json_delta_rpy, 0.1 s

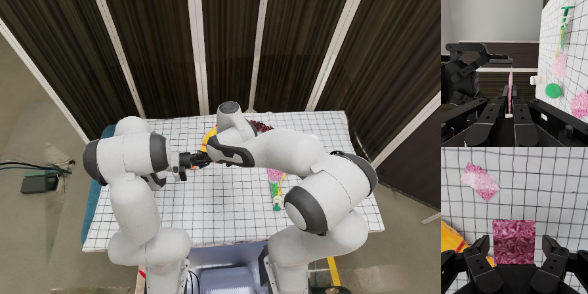R 400 -15 204, 0 0 -100, -100 -6 0, 72. L 398 39 195, 5 -100 0, 0 0 -100, 4. Camera -198 30 1210, 54 -1 -84, -3 -100 0

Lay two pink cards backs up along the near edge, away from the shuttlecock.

{"right": {"position": {"x": 0.3, "y": 0.0, "z": -0.2}, "rotation": {"roll": 0.1, "pitch": -0.1, "yaw": 0.0}, "grip": 0.78}, "left": {"grip": 0.01}}
